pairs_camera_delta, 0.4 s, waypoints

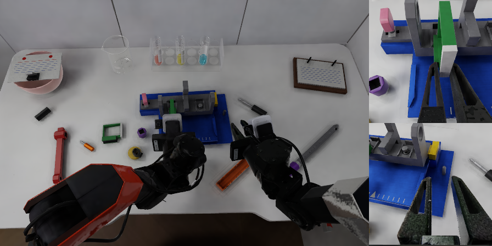R 137 6 653, -27 -64 72, 96 -26 13, 20. L -30 4 698, -7 -69 72, 100 -6 3, 10. Camera 696, 0 -46 -89

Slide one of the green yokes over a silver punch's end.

R: position x=+0 y=+0 z=+0 rotation rx=-0.1 ry=+0.0 rz=+0.0 | L: position x=-2 y=-11 z=+7 rotation rx=-0.3 ry=-0.2 rz=+0.1 grip=-10
